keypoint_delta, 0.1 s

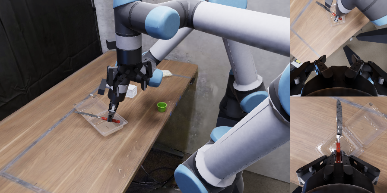R -159 666 902, -30 95 0, 2 0 100, 16. L -49 409 695, -1 100 1, 91 0 42, 85. Camera 733, 0 53 85, 100 0 0

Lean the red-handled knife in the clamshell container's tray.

R500507499502500516501500484 L500500500
